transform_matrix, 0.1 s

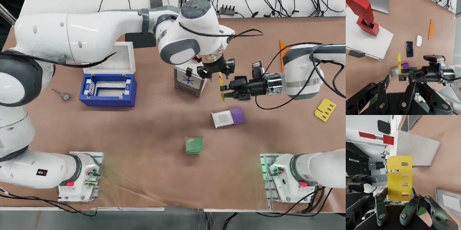R 325 -180 217, 1 92 -39, -1 -39 -92, 72. L 353 -148 301, -1 -37 -93, 0 -93 37, 56. Camera -16 32 933, 31 2 -95, 0 -100 -2
right matrix: 1.000 -0.009 0.006 0.325 -0.009 -0.392 0.920 -0.180 -0.006 -0.920 -0.392 0.217; gripper: 0.072
left matrix: 1.000 -0.002 -0.006 0.353 -0.004 -0.928 -0.372 -0.148 -0.005 0.372 -0.928 0.301; gripper: 0.056

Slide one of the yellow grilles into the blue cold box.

right matrix: 1.000 -0.006 0.002 0.314 -0.004 -0.382 0.924 -0.181 -0.004 -0.924 -0.382 0.227; gripper: 0.031
left matrix: 1.000 0.000 -0.006 0.353 -0.003 -0.928 -0.373 -0.148 -0.005 0.373 -0.928 0.301
